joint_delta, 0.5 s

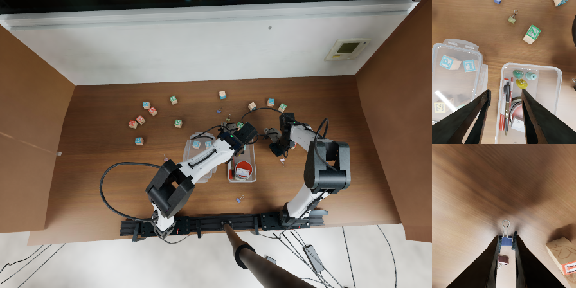R joints -5 109 61 -42 0 -34, 316 -273 14, -1 0 -100, 50 -86 0, 18. L joints -49 111 82 -46 -17 -50, 316 -37 111, 38 0 -93, 7 -100 3, 45. Camera 15 41 918, 36 -2 -93, -5 -100 0

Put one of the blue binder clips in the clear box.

R500458546428499500486 L582405409495572562499
